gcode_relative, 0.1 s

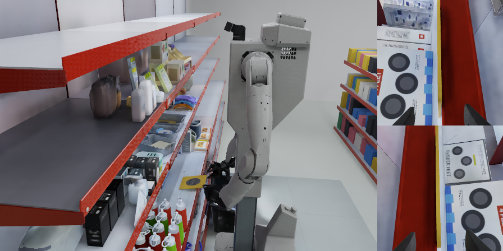R 244 -127 33, 67 73 -10, 17 -2 98, 41. L 252 50 31, 59 -79 -12, -18 2 -98, 41. Camera 121 1789 1073, 12 -93 -34, -99 -13 0

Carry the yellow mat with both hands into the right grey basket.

T1 G91 G1 X2.8 Y2.3 Z-0.7 A0.1 B0.1 C0.1 S33.7
T2 G91 G1 X0.8 Y-3.4 Z0.4 A-0.2 B0.0 C0.1 S36.8
